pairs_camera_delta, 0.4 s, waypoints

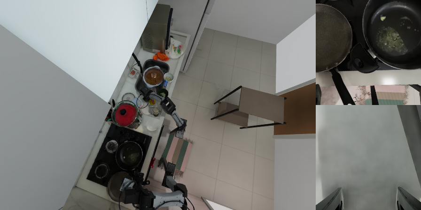R -130 -75 1301, -22 13 97, 60 -76 23, 53. L -174 530 785, -45 11 89, 33 -90 27, 98. Camera 1222, 0 -30 -95

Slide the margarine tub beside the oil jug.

R: position x=+47 y=+22 z=-19 rotation rx=-2.3 ry=+2.2 rz=-5.3 grip=-1 | L: position x=+0 y=+0 z=+0
